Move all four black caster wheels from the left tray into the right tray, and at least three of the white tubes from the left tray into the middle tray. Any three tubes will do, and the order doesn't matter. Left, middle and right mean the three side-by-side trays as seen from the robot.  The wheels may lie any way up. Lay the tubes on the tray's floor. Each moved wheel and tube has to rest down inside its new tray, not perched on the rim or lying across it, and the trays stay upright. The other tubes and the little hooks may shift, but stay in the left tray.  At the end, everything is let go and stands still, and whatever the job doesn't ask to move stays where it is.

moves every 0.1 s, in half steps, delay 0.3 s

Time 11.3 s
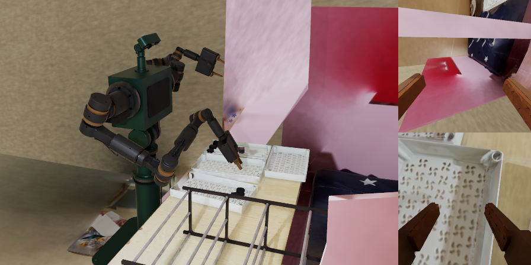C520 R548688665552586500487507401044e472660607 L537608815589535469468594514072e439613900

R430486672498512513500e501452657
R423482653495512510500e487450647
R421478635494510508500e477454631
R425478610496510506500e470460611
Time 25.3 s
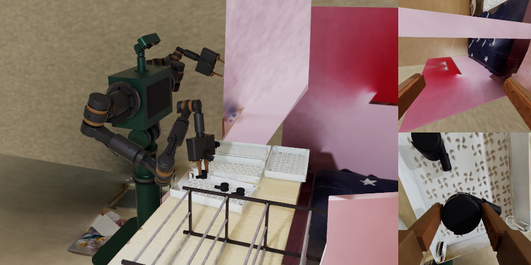C520 R506683632509597476437487424035e469656592 L537608815589535469468594514072e439613900

R499524498
R499526498e485536516
R500526500501500502490e484542521
R498530505
R498526501
R497524499
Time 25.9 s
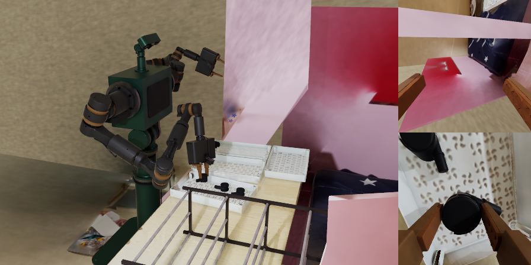C520 R506687631510596475436486424035e468659593 L537608815589535469468594514072e439613900

R499528498e483530511
R500518500500502500514e488526513
R497506503503502501509
hold
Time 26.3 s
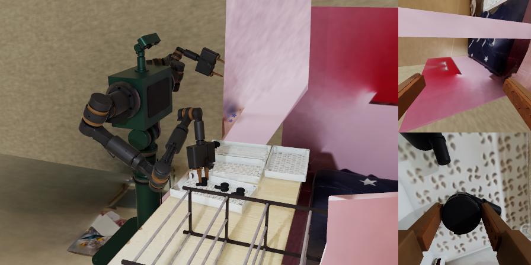C520 R506693631509597476436487424035e465664594 L537608815589535469468594514072e439613900

hold
hold
hold
hold
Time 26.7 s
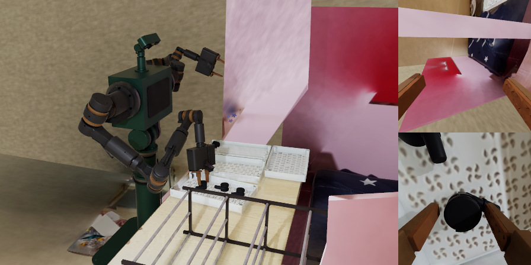C520 R506695631508597476436487424044e464666595 L537608815589535469468594514072e439613900

R500470500
R500440500
R501428533
R501458533e529484539 Le500500500
R502458548e530486553
R500470534
